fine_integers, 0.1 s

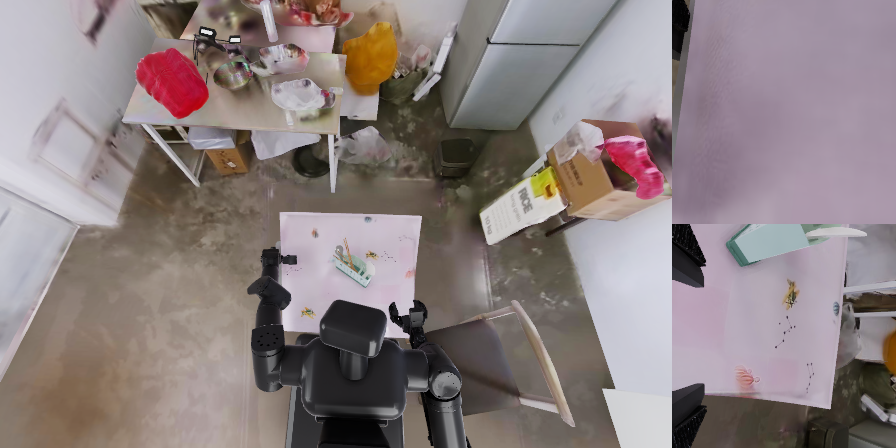R 264 -242 605, 81 9 -59, 14 -99 4, 82. L 494 433 373, 24 20 -95, -96 -6 -26, 82. Camera 30 36 1889, 43 3 -90, 4 -100 -1
26438,-24164,60534,-27655,-2250,-14188,8240,49425,43300,37263,-20823,19087,-597,8240

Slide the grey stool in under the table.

26438,-24164,60534,-27654,-2250,-14188,8240,48836,44747,39711,-20875,19055,-723,8240
